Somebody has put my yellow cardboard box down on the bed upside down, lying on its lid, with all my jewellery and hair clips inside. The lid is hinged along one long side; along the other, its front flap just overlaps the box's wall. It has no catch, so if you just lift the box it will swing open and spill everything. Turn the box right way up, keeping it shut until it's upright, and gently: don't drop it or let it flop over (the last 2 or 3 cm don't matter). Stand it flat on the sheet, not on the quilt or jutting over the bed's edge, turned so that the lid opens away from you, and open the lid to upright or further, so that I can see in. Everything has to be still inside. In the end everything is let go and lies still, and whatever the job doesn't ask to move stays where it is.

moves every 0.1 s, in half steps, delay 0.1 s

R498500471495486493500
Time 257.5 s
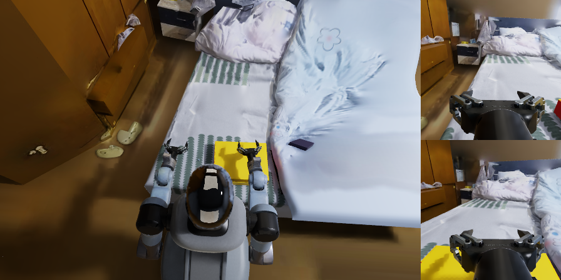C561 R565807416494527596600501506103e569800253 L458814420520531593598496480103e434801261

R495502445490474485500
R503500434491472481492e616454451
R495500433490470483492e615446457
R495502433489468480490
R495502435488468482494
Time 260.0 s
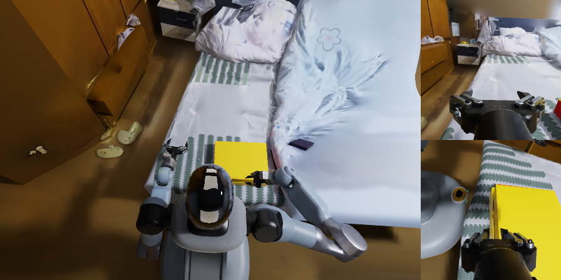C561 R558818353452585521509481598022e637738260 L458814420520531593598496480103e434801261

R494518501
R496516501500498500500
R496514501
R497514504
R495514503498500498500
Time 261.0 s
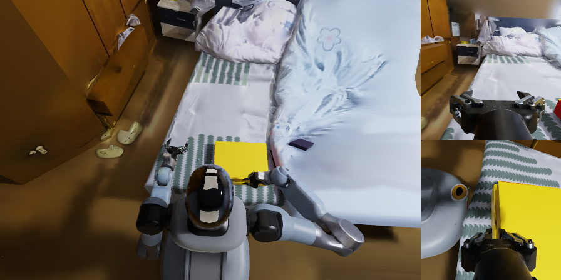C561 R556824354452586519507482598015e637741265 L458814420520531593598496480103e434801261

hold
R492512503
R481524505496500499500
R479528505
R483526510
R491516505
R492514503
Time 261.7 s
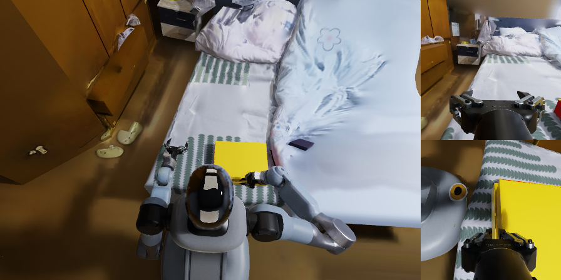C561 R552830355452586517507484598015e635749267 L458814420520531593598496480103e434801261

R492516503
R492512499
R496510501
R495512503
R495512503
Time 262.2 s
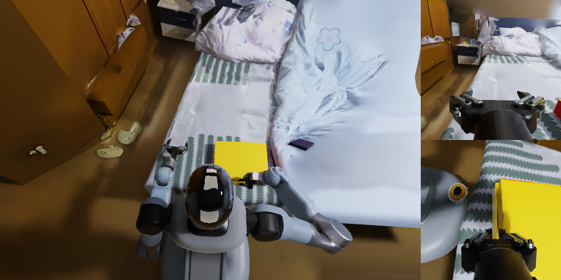C561 R550833355452586517507484598015e634753267 L458814420520531593598496480103e434801261

R497510504
R495512503
R497510504500500498494
R501508504500500500494
R500500500
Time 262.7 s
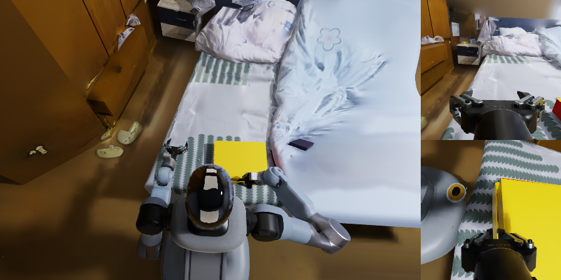C561 R549834356452586518507483598010e633754268 L458814420520531593598496480103e434801261

R500500500
hold
hold
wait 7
R500500500508500499500
R500500498514500500500
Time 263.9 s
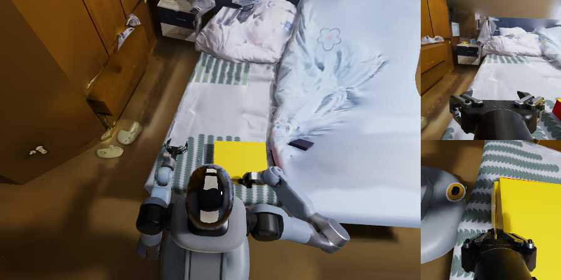C561 R549834357452586520507481598006e633755267 L458814420520531593598496480103e434801261

R499502496508500499500
R498504498
R496504497
R496504497
R498502500
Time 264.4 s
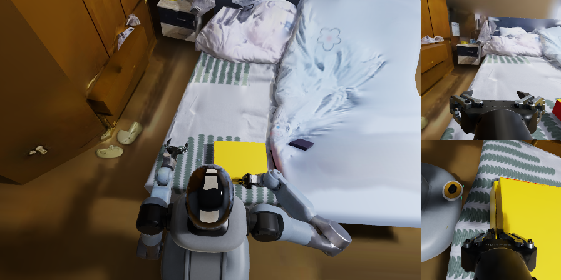C561 R549835357453585524507477597006e633754265 L458814420520531593598496480103e434801261

hold
R500500500498500500494
R500500502498500500494
R502500502500500500495
hold
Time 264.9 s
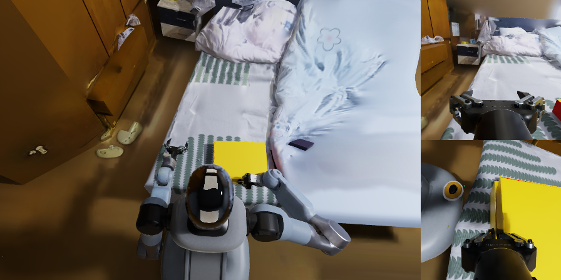C561 R549835357453585523506478597006e633755266 L458814420520531593598496480103e434801261

hold
hold
hold
R497472504488502500495 L484480496495508495500
R495444507478502501495 L471460494489516490500
R469432506478512501495 L454438500493516493500e405480529
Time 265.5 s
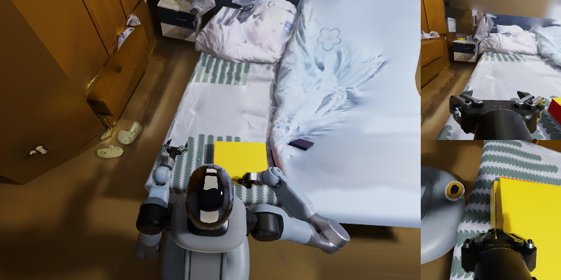C561 R549832356453587517507485599006e633754269 L458813419526534590597491475103e431801262

R447430503480522501495 L458440498493516493500e399474531
R432434493481526504495 L460450497491516495500
R437442491486526510495 L464450497491516493500
R479470491489520494495e548288620 L476466501497508495500e435470519
R469470492487532494495e521298624 L473472502494508497500e411452518
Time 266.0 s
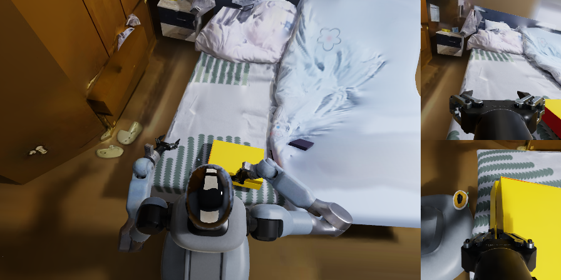C561 R536819355450586510522502598006e637745285 L449800418542538582591481463103e410794269

R459466488484546496495e503302626 L479474493489516494500
R455466488482558496495e492338614 L466464495491514495500
R455472488481568493495e483374607 L466464495491514495500e404418521
R457478486483568492495e474412601 L470470496491514495500e414416521
R456484484485562492495e464448602 L468474498491512495500
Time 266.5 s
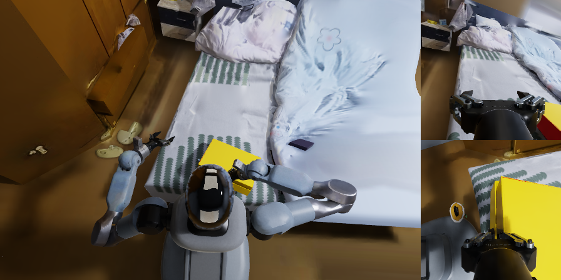C561 R521813354448584515545512588006e637725306 L444791416555541573584471453103e387778275

R443484486487554494495e453478609 L475478494491512495500
R432482493492544501495e445502610 L474474498491512495500e447426521
R425480504497534506495 L478476499491512495500e447422521
R425480516499532506495 L478484499492510497500
R450484511499518506495 L486494498494506497500
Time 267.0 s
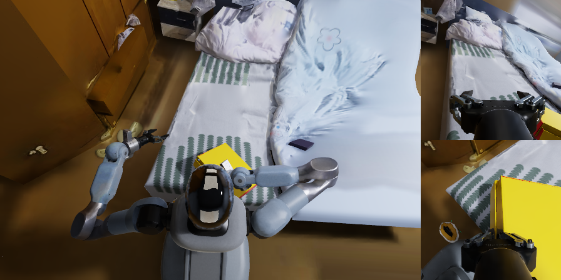C561 R506810354459587528579519559006e625722330 L439784415566543562576463446103e373761280

R453484520501516506495 L490492501496504497500e472442510
R444486537499528506495 L492490499495508495500e466426513
R444486529499522506495 L488500496494506499500
R451486536501520504495e446536541 L490500499494504499500
R447486545501524504495e438538542 L496492497496506497500e480438515
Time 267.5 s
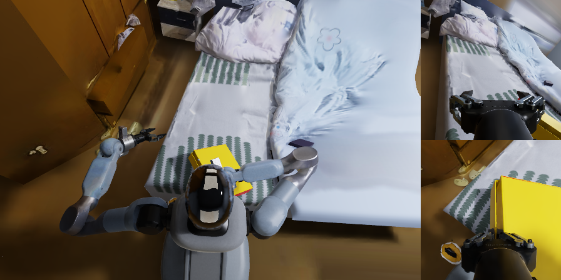C561 R494808359462586535588522541006e610728345 L437782414570543556571458444103e368749283

R446484543501522508495 L492492501496506497500e477424517
R451484548501524506495 L492506497494504499500
R454486556501526506495 L494506499494504497500
R452484554501524506495 L498498502498504498500e487440520
R462486559501524506495e446494529 L495498503498504498500e487428522
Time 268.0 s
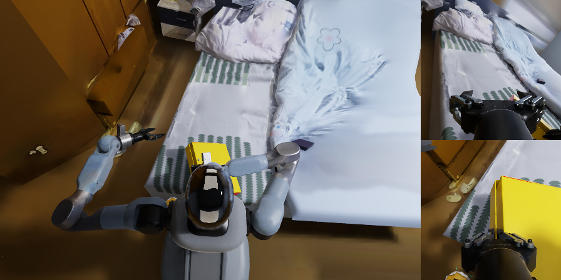C561 R481805372468584543595526518006e593735355 L437779414575542552566454441103e364738287

R459484563501524506495e446488527 L497508495496506501500
R464484568503524505495 L496506499496504499500
R468482568503524506495 L500500502496502497500
R472482571501526508495 L502500502496502497500e500496512
R474482573501526508494e457482516 L502500500498504498500e500492512
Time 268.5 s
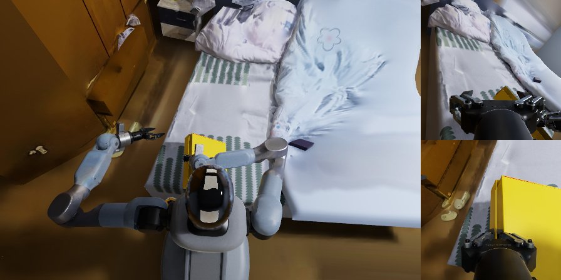C561 R474803385474583549595530500006e582735360 L437780413577543547564451441103e363732290

R478482574503524506494e462476515 L500498502498504498500
R485478581505524507495 L499500504498504498500
R487480579503524506494 L502498502
R491484551501516504494 L502498502e499488508
R495486550503516506494 L504500501498502498500e499488510
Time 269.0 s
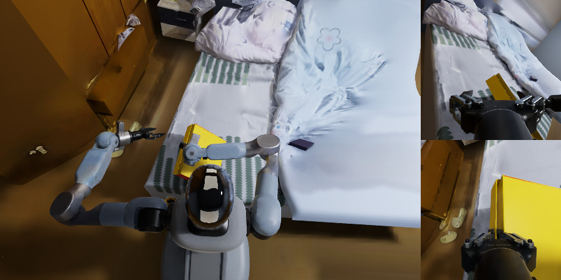C561 R469801402480582554591535480006e573733363 L437780413579542544561449439103e364734292

R497482564503520506494e481484507 L504502501496504499500
R495480578503522508494e475482509 L504500503498504498500
R498482556505514505495 L504498503
R505482553505516505495 L502502500498502500500e499494508
R505480563505520507495 L504502501e501494510
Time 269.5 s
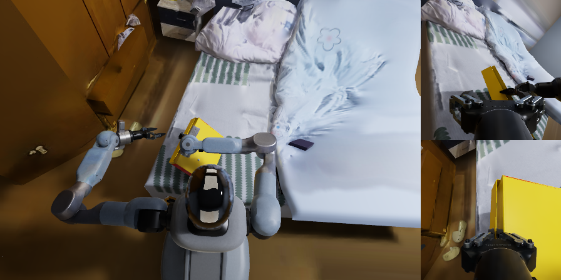C561 R469799416486580558586539467006e569731364 L438781413581542541559447439103e364734294

R510476578505522509495 L506500501498502498500
R505482553503514506495 L504502501
R509482550503514506495 L504504501
R514480558505518507495 L506504501498502500500e501496510
R522476572507520509495 L510504499498504498500e500496512
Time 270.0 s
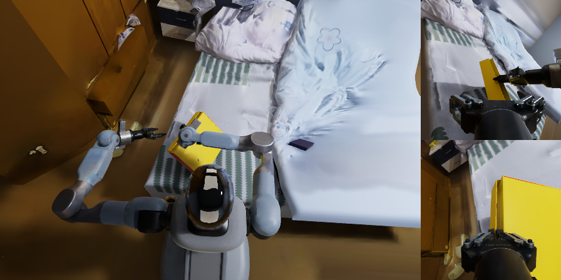C561 R472796430491578562577544455006e566732365 L440781413582542540557446439103e364735295

R514482548505512507495 L506500501
R520478545507514509495 L506502503
R529474552509518511495 L510504501498502500500
R538470562509520511495 L512506500
R525478540507514507495 L508502501e499494506
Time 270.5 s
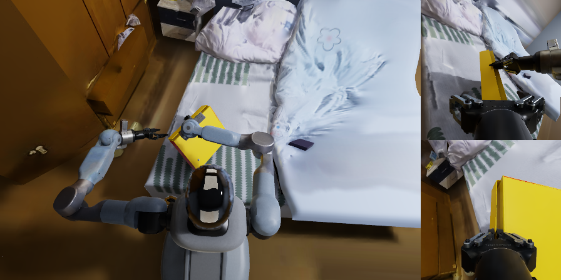C561 R478792443495575566566552446006e566733365 L442783413583542537556445438103e365735297

R523476527511512510495e513518496 L508506501e499490506
R523472521513514512495e519526493 L510508499500502500500
R526474520511514512495 L512506498
R513478512509508509495 L510504499
R510478503511506510495 L510504501
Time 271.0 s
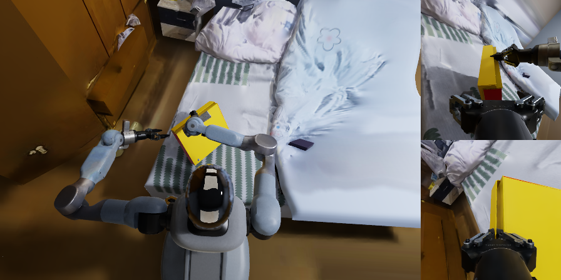C561 R486788449499569572554561442006e570737363 L444784413583542536555444438103e365735298

R510476497511506508495 L512506500
R507478495509506507495e511530491 L510506499e499490506
R505482497509504507495e508536489 L508506499e499488506
R503486494507504507495 L506504499
R505484495509504507495 L508502499
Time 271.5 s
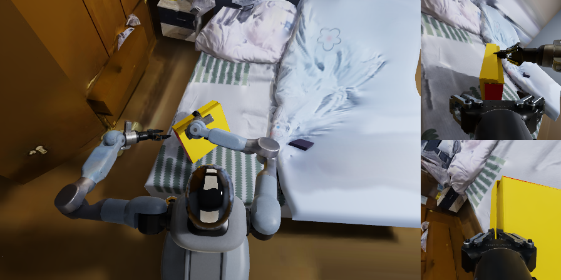C561 R489786448500564577548567444006e573742361 L446786413583542536555444438103e365735299

R503480494509502505495e506538487 L508502499
R503488496505502505495 L506500501
R494490499 L504500501
R494490501
R495488503
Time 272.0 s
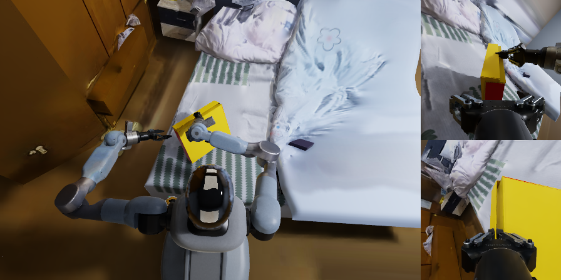C561 R490785447500561579545571445006e575747359 L447786413583541536555444438103e365735299

R495488503
R495488503
R496490501
R498492502
R498494502
R500496502
hold
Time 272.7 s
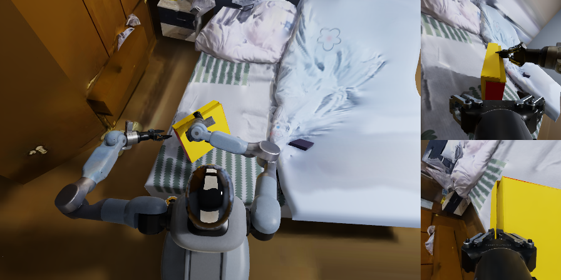C561 R490784447499561579544571446006e575747359 L447786413583541536555444438103e366737301

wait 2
L524512513500504502500
L547524527501508504500
L558526532504508503500
L531512522
L526512516e507504523
L528518518e507502523
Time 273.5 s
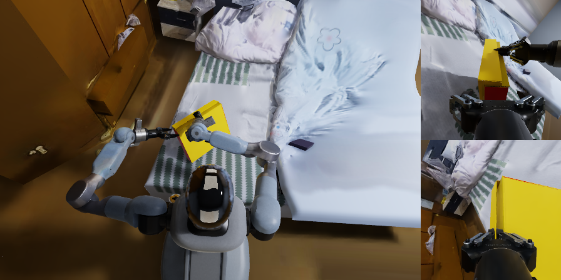C561 R490784447499561580544571446006e575747359 L457791418584543533553446434103e369745307

L535520513
L527514512
L515508508
L511508508500500500488
L511508508500500500488e500488514
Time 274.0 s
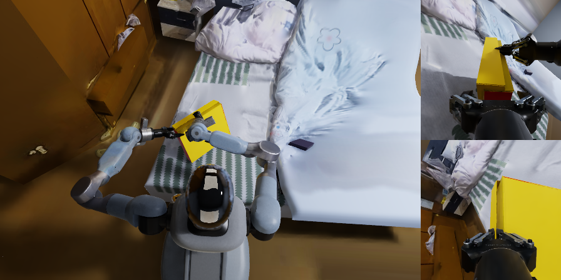C561 R490784447499561580544572446006e575747359 L464795421584543533553446434101e371747312

L513508506500500500491e500484514
L507508505
L507506505
L511506506
L509504505
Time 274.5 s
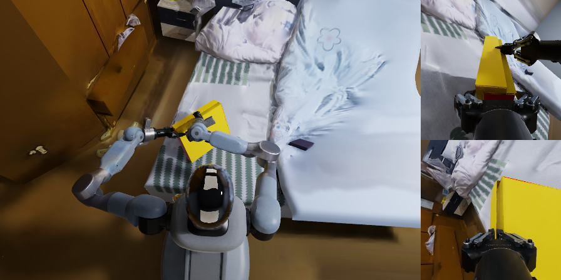C561 R490784448499561580544572446006e575747359 L467797422584543533553446434092e372746314

L503502505500500500460e499490506
L497502504500498502460e497486504
L494502501500498502460
L498498500500500500460
L498498500500500500460
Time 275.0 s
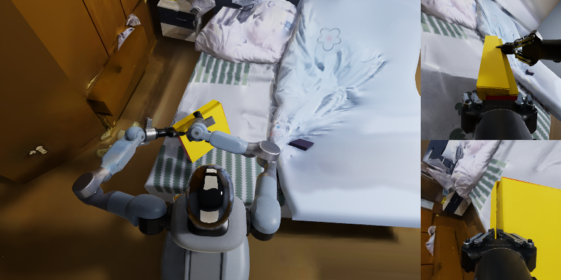C561 R490784448499560580544572446006e575746359 L468797423584543533553446435069e372745315

L498498500500500500460
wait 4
R498500500498500500514
R498498500498500500507
R499490490500500500505
R501486478e499518494
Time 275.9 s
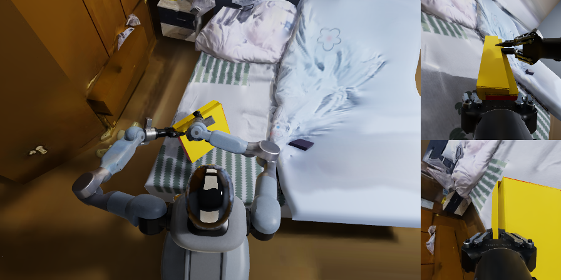C561 R490783447499561579544571446013e575746359 L468797422584543533553446435069e372745315

R499464466500492498504e514518490 L497500504
R496450453500486500500 L493506507e497482506
R502444454502486500500 Le497480508
R502472470500490500500 L504498499
R517472478500488498507e532510484 L507492509506508503490
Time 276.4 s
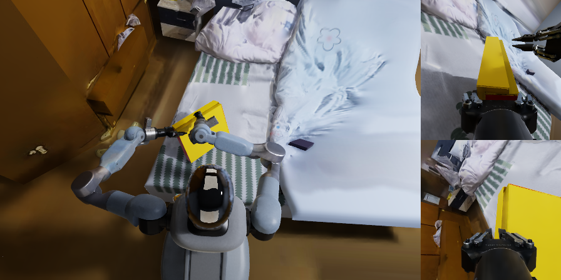C561 R491772440494559581549572451016e581746358 L467797423583544533554447435069e372743317

R537466479500486498507e552510477 L511488522511516508490
R545456478502484500505 L512486532513518508490
R525476481500488498500 L505490525509510505490
R535486481500490498500 L500492526509510505490e512482534
R550486475500486498500 L500492528513516508490e518480545
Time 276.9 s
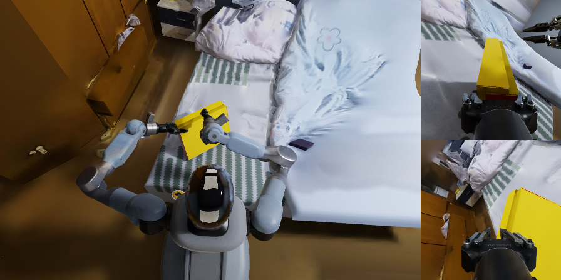C561 R499762436485557581555573459022e592746353 L470795427585546526548455425069e375744323

R568480477500486498500 L501490536515518508490
R537492481498490500500 L498494528509510505490
R541494483500492500505 L496494526509510505490
R553498479498490498505 L496494526513516506490
R573492480500490498500e575482440 L498492532515518506490
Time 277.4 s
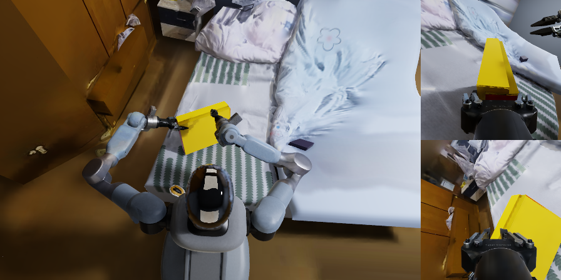C561 R512756431477556580560573466025e607745343 L470793433586548519538465414069e380743332

R543496484500492500500e550482458 L497494524510512503490
R548500486498494498500 L495494524510512503490
R555498481498490498500 L493494523513516506490
R577496484500494498500 L494492527515518506490
R544502486 L493494521512510504490
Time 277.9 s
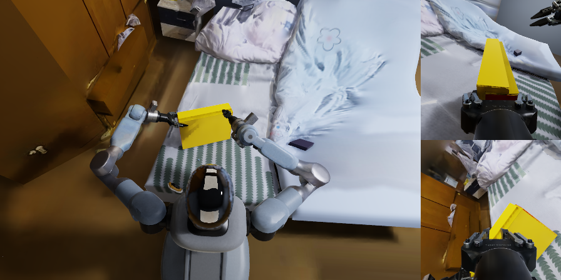C561 R527753428471555579563573473027e622741329 L471793438587549511525476406069e386742341

R544504488498494500500 L491496519512510504490
R555504483498490500500 L489496519516516504490
R581502487498494498500 L491496521518518504490
R546506488e523502453 L492496517512510504490
R550504491498496500500e519504452 L490494513512508504490
